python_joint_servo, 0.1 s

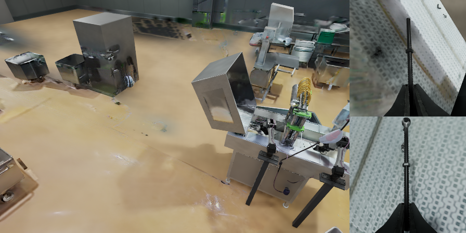R joints 8 136 69 12 -23 0, 481 -173 90, 47 46 -75, 35 -88 -32, 5. L joints 18 154 100 -26 57 35, 502 314 88, 35 -77 -53, -53 -63 57, 5. Camera -1798 515 1912, 68 38 -62, 49 -87 0
right.servo_j([0.137, 2.377, 1.213, 0.205, -0.397, 0.002])
right.gripper.move(0.005)
left.servo_j([0.306, 2.688, 1.747, -0.446, 1.002, 0.616])
left.gripper.move(0.005)

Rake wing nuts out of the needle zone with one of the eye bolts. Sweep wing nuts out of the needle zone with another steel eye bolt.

right.servo_j([0.165, 2.002, 1.007, 0.048, -0.177, 0.107])
right.gripper.move(0.000)
left.servo_j([0.371, 2.318, 1.409, -0.429, 0.932, 0.741])
left.gripper.move(0.000)
